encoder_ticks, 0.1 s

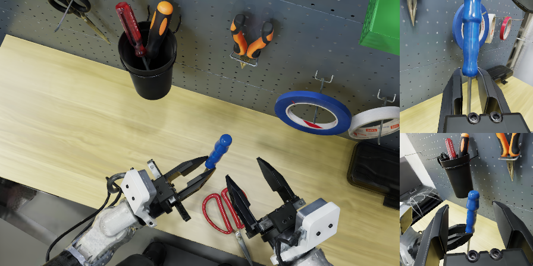R joints -16 -19 -4 -29 35 35 34, 284 -43 311, 64 77 0, 74 -61 -27, 49. L joints -16 16 -26 15 -22 -28 -15, 293 16 222, 79 -61 8, -62 -78 13, 17. Camera 159 -20 964, 24 8 -97, 33 -94 0
1869,1830,1999,1714,2443,2449,2431,49,1865,2232,1757,2216,1802,1727,1873,17

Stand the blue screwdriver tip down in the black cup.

1865,1832,2003,1715,2440,2445,2429,50,1818,2209,1769,2348,1805,1546,1780,0
